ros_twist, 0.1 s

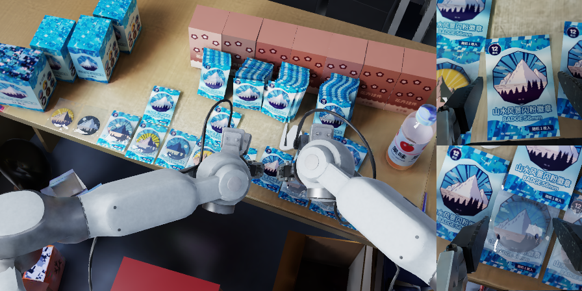R 657 1 22, 34 8 -94, 20 -98 0, 66. L 659 144 11, 53 3 -85, 6 -100 1, 73. Camera 106 34 1087, 47 14 -87, 28 -96 0

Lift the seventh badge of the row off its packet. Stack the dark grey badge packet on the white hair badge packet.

right_twist: {linear: {x: -0.006, y: 0.006, z: -0.026}, angular: {x: 0.02, y: 0.02, z: -0.01}}
right_gripper: {position: 0.064}
left_twist: {linear: {x: 0.000, y: 0.000, z: 0.000}, angular: {x: 0.00, y: 0.00, z: 0.00}}
left_gripper: {position: 0.073}
